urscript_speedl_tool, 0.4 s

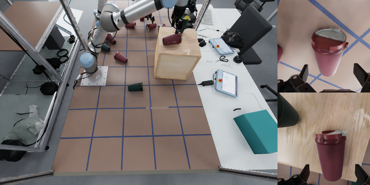R 275 542 838, 4 100 0, 15 -1 -99, 89. L 161 879 1528, 24 95 20, -62 -1 78, 88. Camera 993, 1 87 48, 100 -1 0

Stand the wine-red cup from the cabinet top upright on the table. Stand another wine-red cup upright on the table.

speedl(in_tool([-0.001, -0.002, -0.001, 0.00, 0.00, 0.00]), a=5) # right
rq_move(0) # right
speedl(in_tool([0.002, 0.000, 0.002, 0.00, 0.00, 0.00]), a=5) # left
rq_move(0) # left
